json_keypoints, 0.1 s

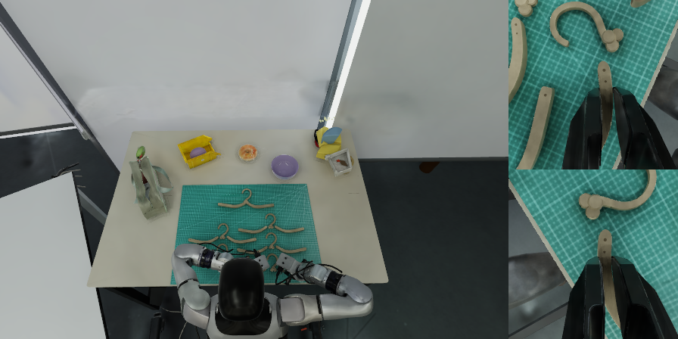R 163 -151 41, 23 40 -89, 86 -51 0, 9. L 164 -48 39, 23 -53 -81, -92 -40 1, 9. Camera -107 -23 1179, 55 -1 -84, -1 -100 0
{"right": {"points": [135.4, -198.9, 147.5, 150.3, -144.2, 40.8, 175.2, -158.8, 40.7]}, "left": {"points": [136.9, 16.1, 136.4, 150.6, -53.8, 38.7, 177.6, -42.1, 38.6]}}

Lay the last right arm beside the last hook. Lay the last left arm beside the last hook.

{"right": {"points": [135.3, -198.7, 147.5, 154.1, -146.3, 40.7, 171.3, -156.4, 40.7]}, "left": {"points": [136.1, 16.2, 135.5, 154.3, -52.5, 38.3, 172.7, -44.5, 38.2]}}
